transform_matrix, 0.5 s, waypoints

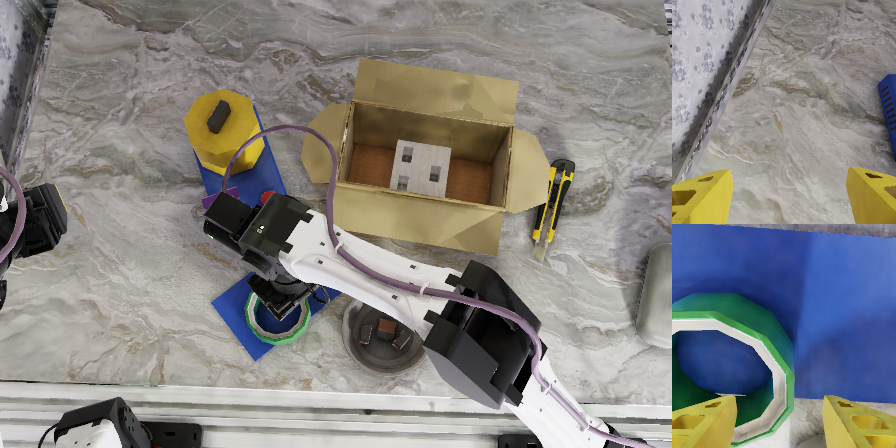R 220 81 54, -1 -1 -100, 70 -72 0, 43. L 255 392 266, 65 23 -72, 33 -94 -1, 57. Camera -3 -5 935, 35 3 -94, 4 -100 -2
right matrix: 0.719 0.695 -0.008 0.220 0.695 -0.719 -0.005 0.081 -0.009 -0.001 -1.000 0.054; gripper: 0.043
left matrix: 0.682 0.333 0.651 0.255 0.237 -0.943 0.234 0.392 0.692 -0.005 -0.722 0.266; gripper: 0.057

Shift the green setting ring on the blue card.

right matrix: 0.703 0.712 -0.004 0.224 0.712 -0.703 -0.001 0.083 -0.004 -0.002 -1.000 0.030
left matrix: 0.683 0.334 0.650 0.255 0.239 -0.943 0.233 0.392 0.690 -0.004 -0.724 0.266; gripper: 0.058
